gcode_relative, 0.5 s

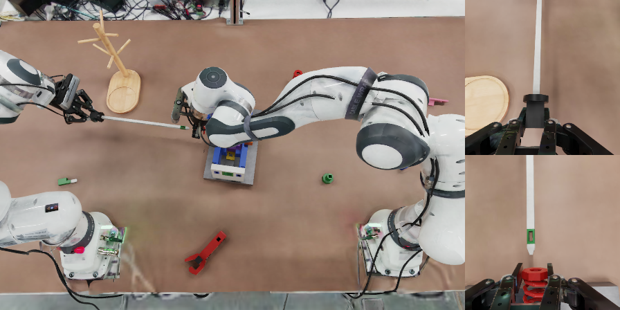R 360 155 101, 4 25 -97, 99 -15 0, 34. L 416 547 104, -7 -50 -86, -99 14 0, 24. Camera -86 22 1039, 34 0 -94, -1 -100 0

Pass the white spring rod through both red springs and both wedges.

T1 G91 G1 X-0.2 Y-2.2 Z0.5 A0.0 B0.0 C0.0 S0.0
T2 G91 G1 X0.0 Y0.0 Z0.0 A0.0 B0.0 C0.0 S0.2
